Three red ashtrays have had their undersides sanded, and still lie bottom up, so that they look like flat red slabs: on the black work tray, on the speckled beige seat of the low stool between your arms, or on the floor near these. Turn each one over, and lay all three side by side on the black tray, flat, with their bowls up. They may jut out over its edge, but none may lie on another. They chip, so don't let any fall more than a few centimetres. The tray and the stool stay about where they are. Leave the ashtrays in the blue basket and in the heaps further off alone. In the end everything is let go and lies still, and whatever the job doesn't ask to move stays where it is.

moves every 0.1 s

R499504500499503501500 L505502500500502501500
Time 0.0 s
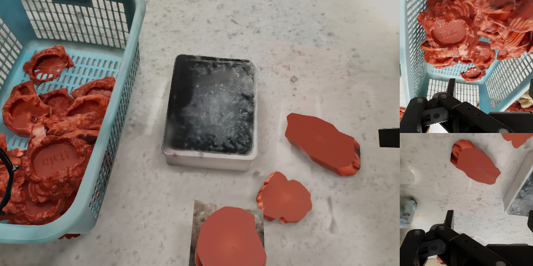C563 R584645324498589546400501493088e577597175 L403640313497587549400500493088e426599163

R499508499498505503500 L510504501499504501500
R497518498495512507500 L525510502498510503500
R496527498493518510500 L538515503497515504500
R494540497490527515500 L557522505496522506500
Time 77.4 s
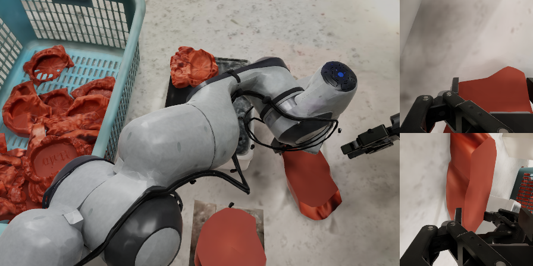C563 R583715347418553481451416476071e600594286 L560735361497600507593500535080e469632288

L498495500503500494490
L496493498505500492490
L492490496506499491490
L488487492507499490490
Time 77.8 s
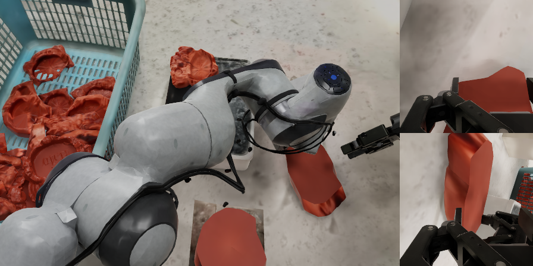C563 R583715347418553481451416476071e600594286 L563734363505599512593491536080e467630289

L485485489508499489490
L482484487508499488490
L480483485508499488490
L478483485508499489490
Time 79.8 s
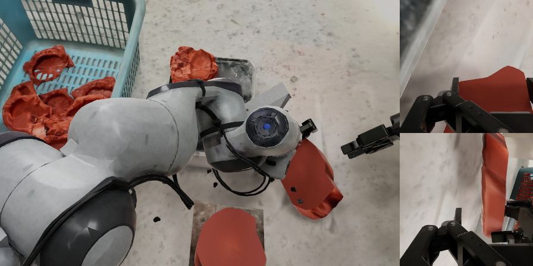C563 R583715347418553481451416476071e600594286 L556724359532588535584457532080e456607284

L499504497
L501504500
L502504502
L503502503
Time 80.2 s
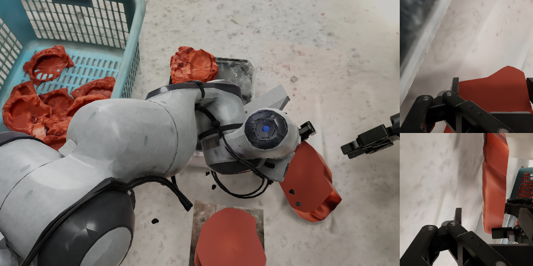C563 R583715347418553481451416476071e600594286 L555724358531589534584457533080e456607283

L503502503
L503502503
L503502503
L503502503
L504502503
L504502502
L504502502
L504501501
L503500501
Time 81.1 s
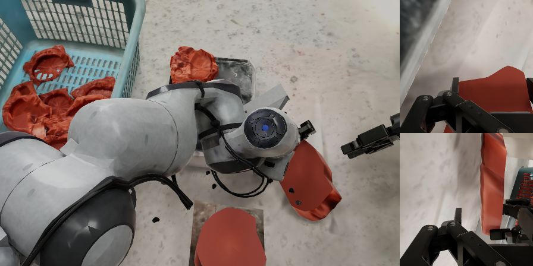C563 R583715347418553481451416476071e600594286 L555725359532588534584457533080e456607284

L502500500
hold
hold
hold
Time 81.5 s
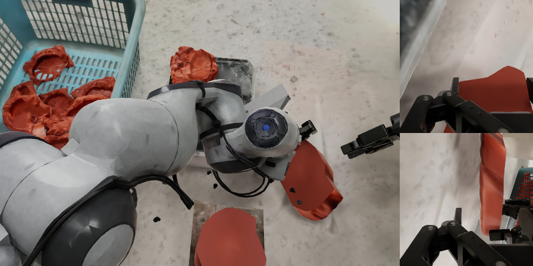C563 R583715347418553481451416476071e600594286 L556725359532588534584457533080e456608284

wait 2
R497501498
R493502496501499500500
R486505491
R479507486501498501500
R474510482
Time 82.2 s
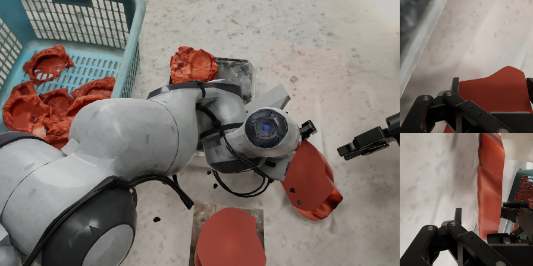C563 R581715346417552479453415476071e600594286 L556725359532588534584457533080e456608284

R472512481
R471514484
R472513487
R474512490
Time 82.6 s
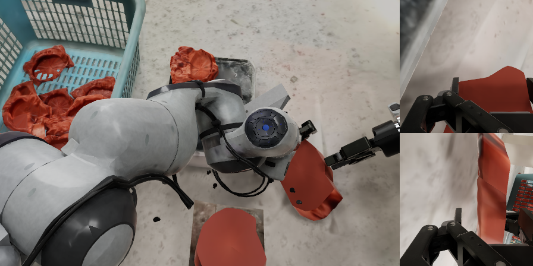C563 R573720341417551478455414475071e599594286 L556725359532588534584457532080e456608284

R476510491
R480508493
R483507494
R488504495501501498493
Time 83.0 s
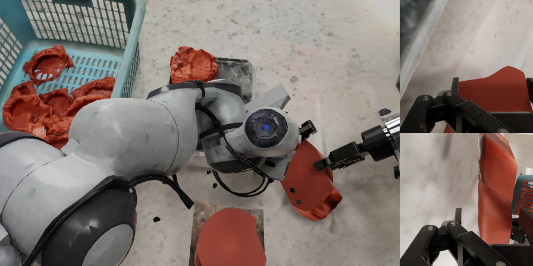C563 R568723340417551478454414475070e597594287 L556725359532588534584457532080e456608284

R492502496501501498493
R494501496501501498478
R495501497502501498484
R496501497502501498485
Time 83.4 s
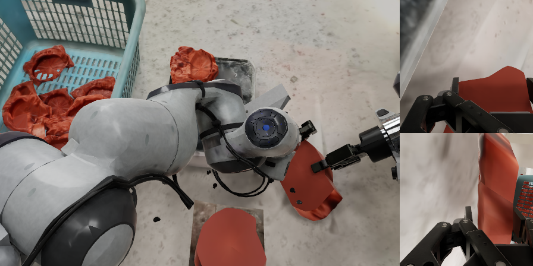C563 R567723340417551478454415475048e597594287 L556725359532588534584457532080e456608284

R496500496
R497498497
R499497497
R501496499
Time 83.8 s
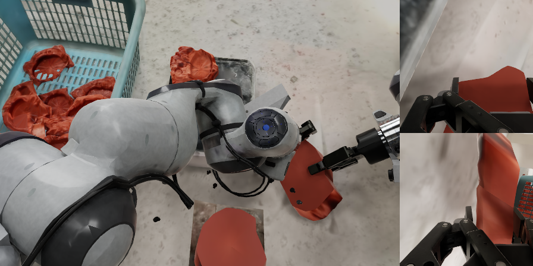C563 R566723339417552479453416474048e596593286 L556725359532588534584457532080e456608284

R502498499
R502499500
hold
R500502501499500500483
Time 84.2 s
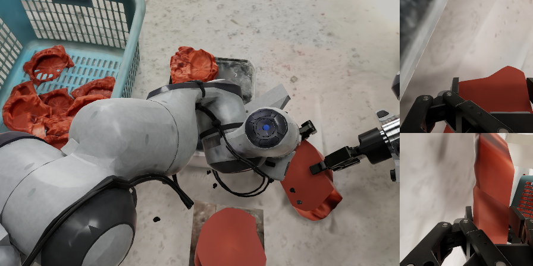C563 R567723339418553479452416474048e595592285 L556725359532588534584457532080e456608284

R500502501499500500483
R500502501499500500483
R499501500499500501490
R499501500499500501490
R499501500499500501490
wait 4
L501498500
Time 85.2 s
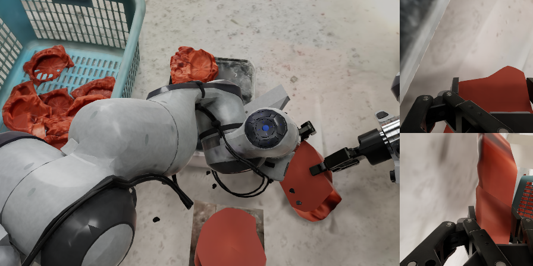C563 R567723339418553479452416474041e595592286 L556725358532589534584457532080e456608284

R500499502 L501498501
R500499502 L501498501
R500499502 L501498501
R500499502 L501498501
L501498500
L501498500
L502499499
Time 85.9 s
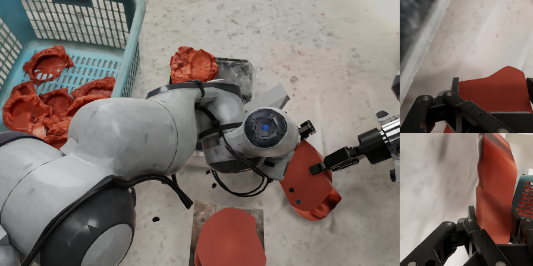C563 R567723339417552479453415475041e595593286 L556725359532588534584457532080e456608284

L502499499
hold
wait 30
L500500500499500499514
L500500500499500499508
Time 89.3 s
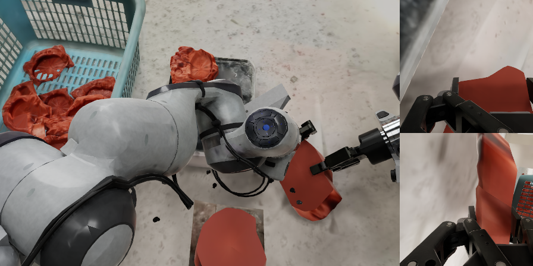C563 R567723339417552479453415475040e596593286 L556725358532588534584457532084e456608284

L500500500499500499508
R499501501501500499461 L498501501
R499501500501499499461 L497502502
R499501500501499499461 L497502502
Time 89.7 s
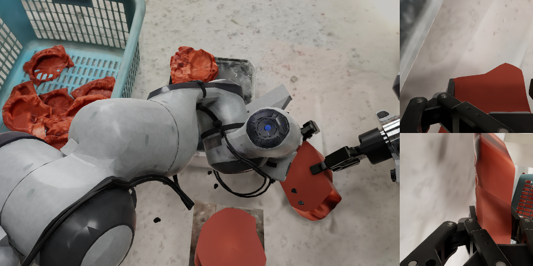C563 R567723339417552479453415476039e596593286 L556724358532588534584457532088e456607284

L497502502
L497502502
L497502502
L498502501
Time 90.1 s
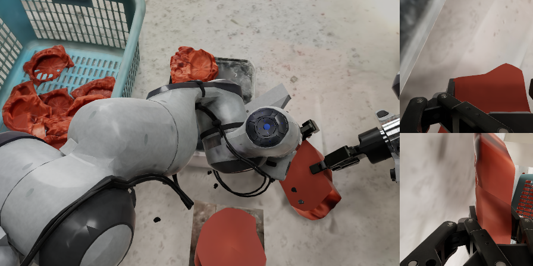C563 R567723339417552479453415475039e596593286 L556724358532588534584457533088e456607284

L498502501
R500502498 L499502500
R500502498 L499503500
R500501498 L498499500
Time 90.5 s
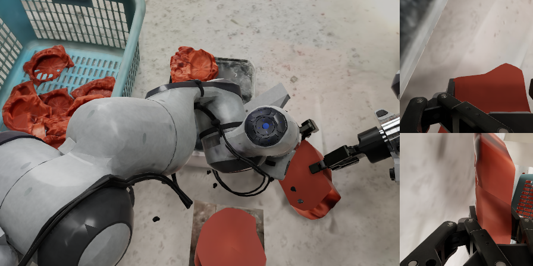C563 R566723340417552479453415475039e595593286 L556724358532588534584457533088e456607284

R501501498 L496495500
R501500498 L492484499
R501498498 L487473499
R501495498 L481453495
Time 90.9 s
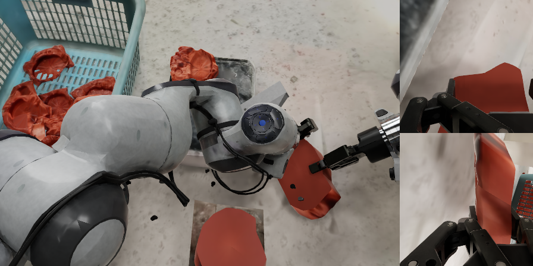C563 R566722340417552479453416475039e595592286 L555722358534588532583456533088e453606284

R501492497 L476436492
R501487497 L467427488500496503500
R502481496 L456430484498491507500
R504476495 L446442484493483509500
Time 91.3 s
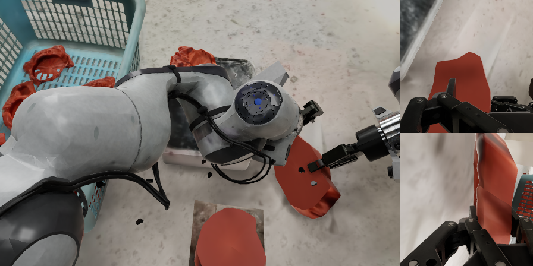C563 R565722341418553479452416474038e595592285 L552701356535588532581454537088e446595277

R504472494 L441452485489477510500
R503472493 L439459487486472510500
R502474491 L440462490485468510500
R501478488498500502490 L442463492484466510500
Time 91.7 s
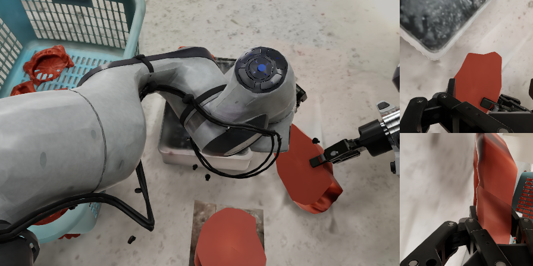C563 R566719342419555481451417473038e594590284 L539688352521594525571468562088e440584266

R501481487497500503490 L444461492484465509500
R501483487497500503490 L447459494484464508500
R501484488497500503490 L449456497485464508500
R501484488497500503490 L451456498485464508500
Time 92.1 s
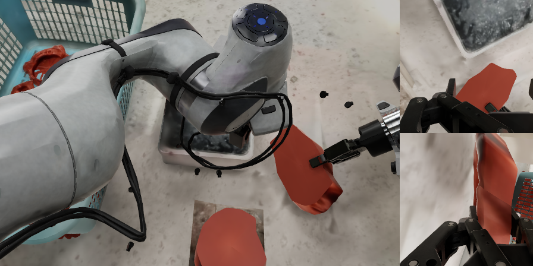C563 R566718342418554480451417473038e594590283 L527678348510599514552483583088e438580258

R503485490 L453457499485465508500
R504489492 L461464501488471506500
R504494495 L468472503491477505500
R503498497 L477483505495484504500
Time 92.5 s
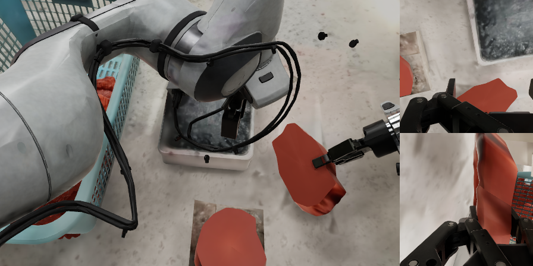C563 R566714339417552480453415475038e593588281 L517667345502600501528498596088e437578255

R502501498 L483490505498489503500
R501503499 L487494505499492503500
R500503500 L489495505500493502500
R500503501 L489495505500494502500
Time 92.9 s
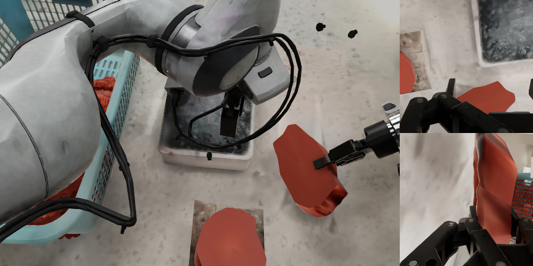C563 R567714339417552480453416475038e593588280 L516667345502600500524500597088e437578255

R500502501 L489495506500494502500
R500502501 L490495505500496502500
R499502502 L493495504500497502500
R499502502 L497496501
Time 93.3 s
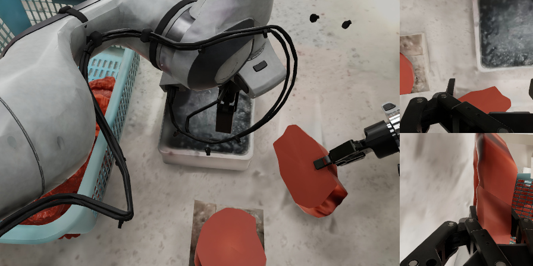C563 R567714339417552479453416475038e593588280 L513666347501600499520501598088e436578255

R499502502
R500502502
R500502502
R500502502 L499502501
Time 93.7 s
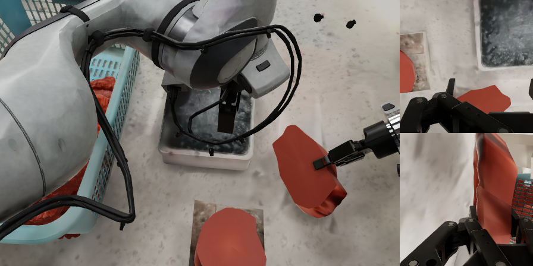C563 R566714338417552479453415475038e593588281 L513665346500600499519501598088e437578255

R501501502 L498502502
R501501503 L498502502
R501500503 L499501501
R501500503 L499501501
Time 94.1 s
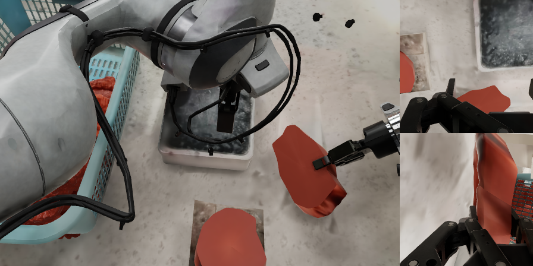C563 R566714339417552479453415475038e593588281 L513665346500600499519501598088e437578255

hold
hold
hold
hold
hold
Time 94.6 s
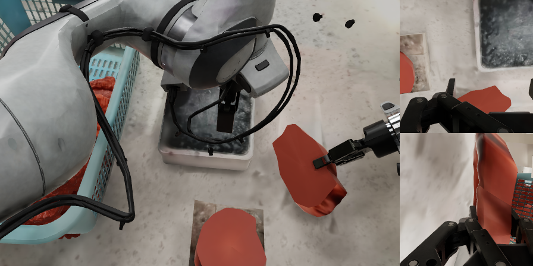C563 R566714339417552479453415475038e594588281 L513665346500600499519501598088e437578255

R501496500 L495500499
R502492500 L490499498
R502481501498501499490 L475496494
R502470501495503499490 L461492491
R494460502486508499490 L442487485
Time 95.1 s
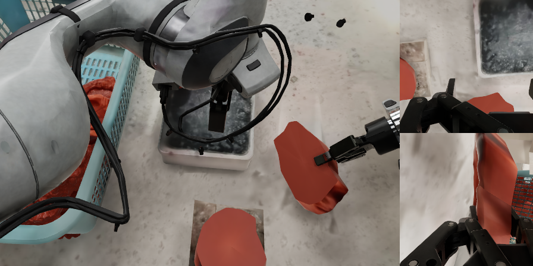C563 R567711341417552479452415480038e593587280 L507665347499600499519501598088e436577252

R487453503479513499490 L429482479
R476453505468520498490 L421479474
R466456507460526497490 L418479471
R456459511455530497490 L428481472
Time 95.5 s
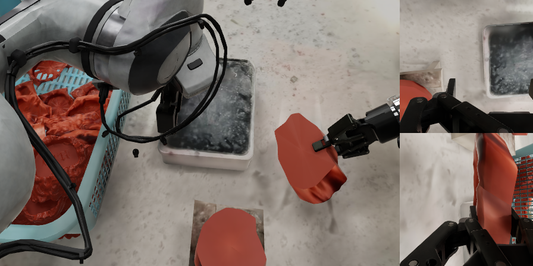C563 R562700343416549478447417519038e591584276 L485659342498600499519502598088e433573238

R450461512453533497490 L439485474
R448462510452534498490 L458490478501500497500
R449462508452535498490 L472495483500501497500
R451463508452535498490 L487498487500501496500
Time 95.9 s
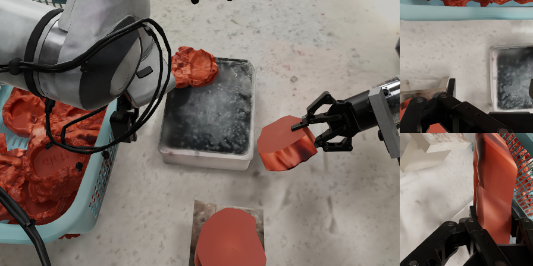C563 R549691347412544482458445572038e586581273 L471656337496600500519501598088e432571225

R452464508452536497490 L496500491500501496500
R453470509451535497490 L501501494499501496500
R454475509451534498490 L503500495500501496500
R455486509450532500490 L503500496500501496500
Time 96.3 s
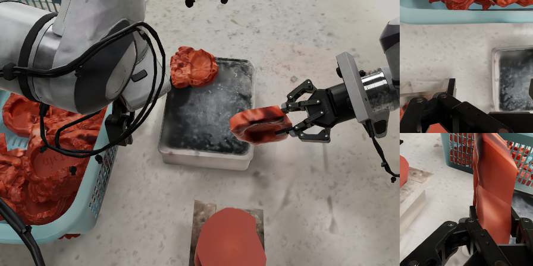C563 R536683350410542488484493598038e581578267 L470656336497600500519501598088e431571224

R456496509449532502490 L503500496500501496500
R457505510449531504490 L502499497500500497500
R458511511448531505490
R458515513448530506490
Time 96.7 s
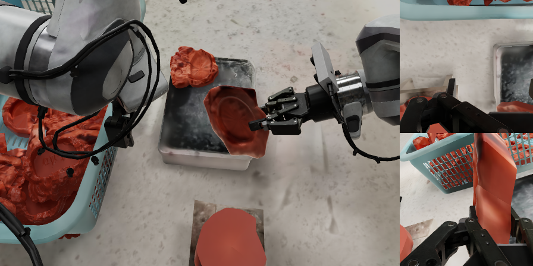C563 R523684353407537494513546588038e578578268 L471656335499600499519501598088e432571223

R459517515447530506490
R459518516447530506490
R459518516447530506490
R461518515450528505490
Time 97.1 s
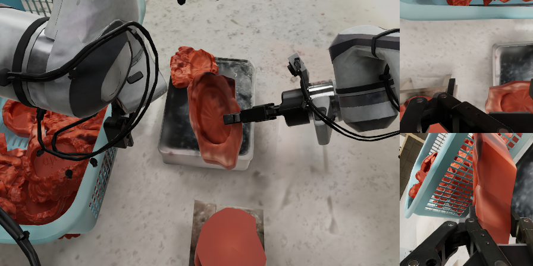C563 R511689357406533501530585544038e576580273 L470655335500600500519500598088e432571222

R464519514453527505490
R471523512463522504490
R478527511472518503490
R488531508483512502490
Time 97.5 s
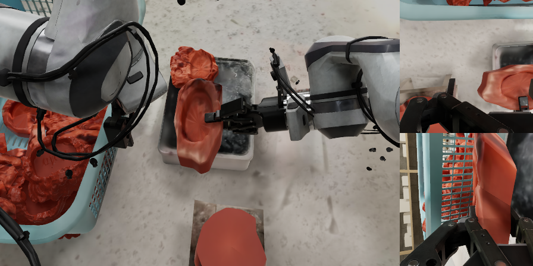C563 R503696358406533506533594503038e573583277 L470655335500600500519500598088e432571222

R494532508491508502490
R497527508496506501490
R498522509499505501490
R498514509501504501490
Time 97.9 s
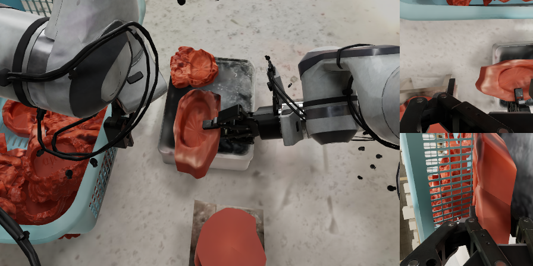C563 R502704358406533506533594495038e573586282 L471655335500600500519500598088e432571222

R498508508502503500490
R499505507503503500490
R499504506502503500490
R498504505502503499514
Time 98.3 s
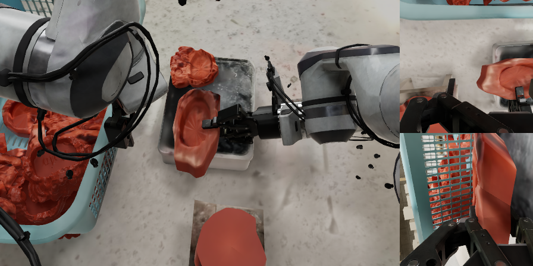C563 R502704359406533507532594495038e573587283 L471656335500600500520500598088e432571222

R497503505502503498507
R496503505502503495521
R494503505502503493516
R496503503501503490514
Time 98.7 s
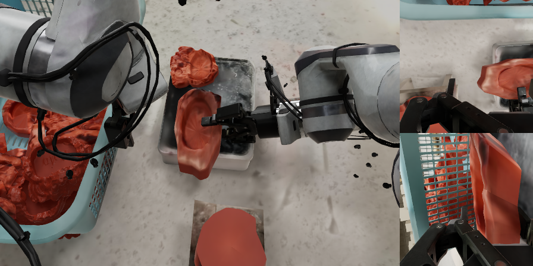C563 R502705360407535507535594495057e573587283 L471656335500600500520500598088e432571222

R498503501500502489505
R507500499500502491500
R515498496500502494500
R522498494500501496500
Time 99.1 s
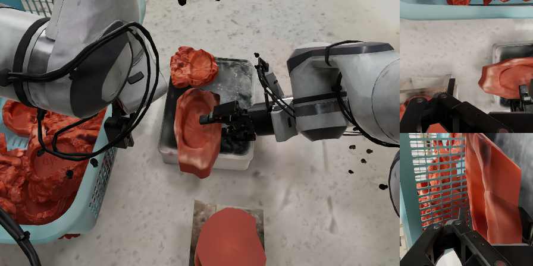C563 R501706361409541509541591495062e571586282 L471656335500600500519500598088e432571222

R528499491500501496500
R531499489500501497500
R531497487
R531495486
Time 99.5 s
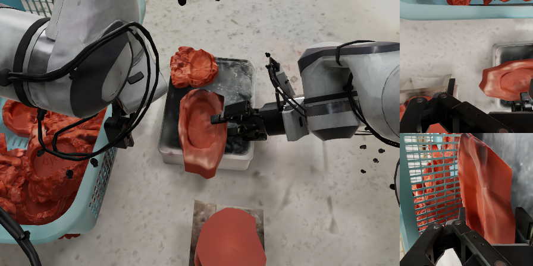C563 R509708362410543510543590495062e573586281 L471656335500600500519500598088e432571222

R530494485
R525494485
R521495486
R514495486
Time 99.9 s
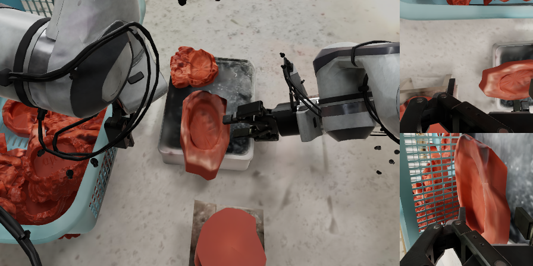C563 R515707362410543510543590494062e575585281 L471656335500600500519500598088e432571222

R509496487
R506497487
R505497487
R505497488
R505497488
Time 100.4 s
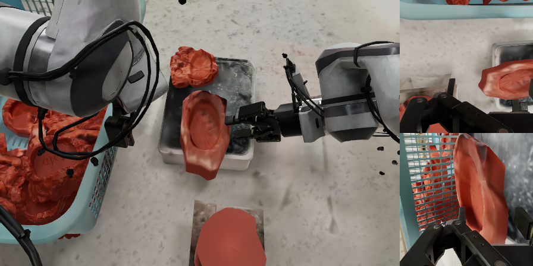C563 R516707361410543510543590494062e575585280 L471656335500600500520500598088e432571222

R505497489
R503497492
R501498495
R499500498
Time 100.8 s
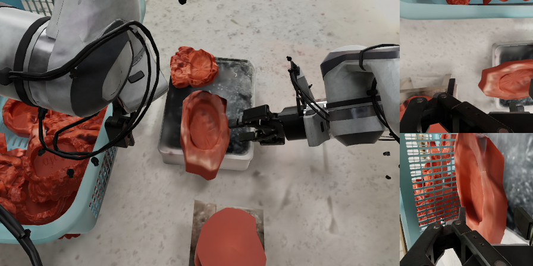C563 R518706358411544510543590494062e575583277 L471656335500600500519500598088e432571223

R498501501
R498503502
R499503503
R500503503
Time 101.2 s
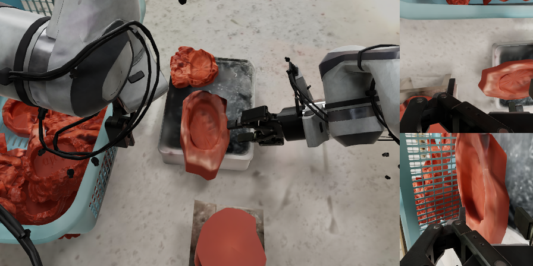C563 R517706358411544509544590495062e575583277 L471656335500600500519500598088e432571223

R500503504
R500503504
R500503503
R500502503
R498502502500503500500
R496502501500506500500
R491501501500509500500
R486500499500511500500
R481499498500509500500
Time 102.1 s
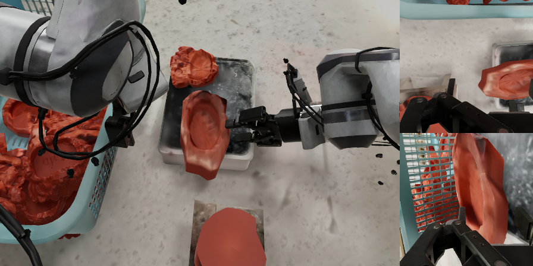C563 R515707359411544514544590492062e574583277 L471656335500600500519500598088e432571223

R479497498500506500500
R479494500501504500500
R480493503501504501500
R481492505501504501500
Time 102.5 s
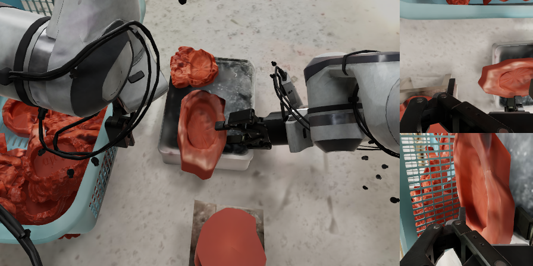C563 R510708358412545516544589491062e572583277 L471656335500600500519500598088e432571223

R480492506501504501500
R479493507501504501500
R478494508501503501500
R478494509501503501500
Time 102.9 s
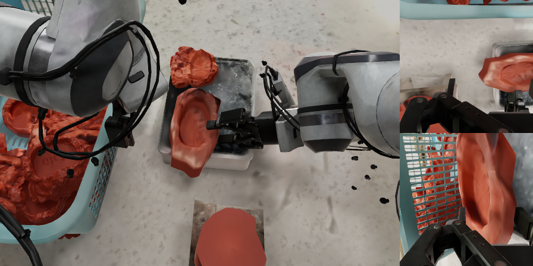C563 R505707358412545516544590492062e570583277 L471656335500600500519500598088e432571223

R478495510500503501500
R477496511500504501500
R477498511500504501500
R481499510499504501500
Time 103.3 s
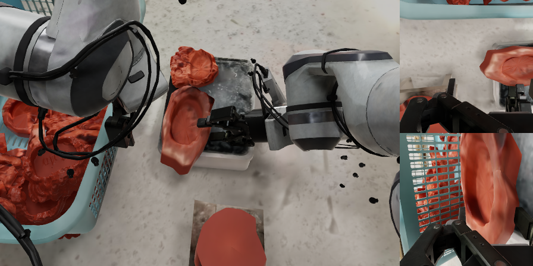C563 R500706359412545517544589493062e569583277 L471656335500600500519500598088e432571223

R486499509499503501500
R500499506499503501500
R511498504499504502500
R517497502498504502500
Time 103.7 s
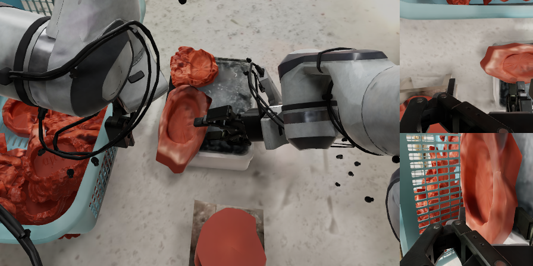C563 R499706360412545517545589493062e568583277 L471656335500600500519500598088e432571223

R520497500498504502500
R515496497498503502500
R509495495
R504494494
